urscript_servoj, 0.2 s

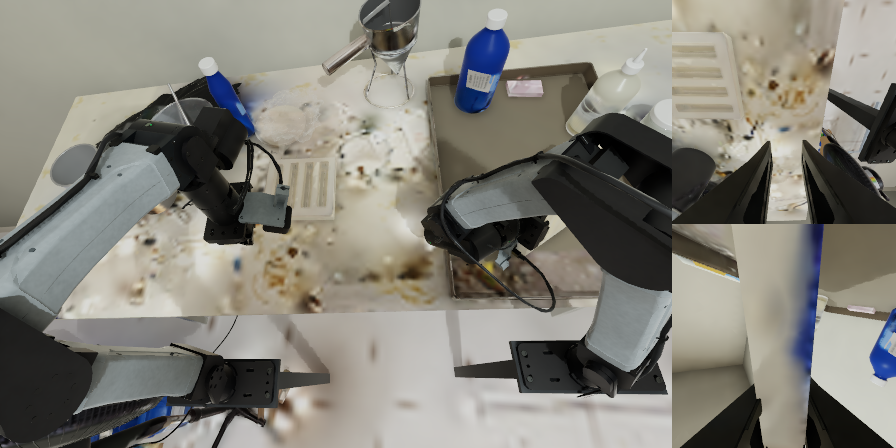R joints 42 115 52 -72 75 -59, 269 -300 145, 47 -86 -19, 83 51 -24, 24. L joints -16 88 69 -72 0 74, 245 232 183, -1 1 -100, -100 4 1, 32. Camera -2 4 695, 43 12 -90, -4 -99 -15
servoj([0.7327, 2.0059, 0.9112, -1.2521, 1.3096, -1.0324]) # right
rq_move(192) # right
servoj([-0.2706, 1.5280, 1.2109, -1.2638, -0.0065, 1.2977]) # left
rq_move(173) # left

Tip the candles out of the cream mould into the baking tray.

servoj([0.7148, 2.1438, 1.0568, -1.3164, 1.3983, -1.1897]) # right
rq_move(255) # right
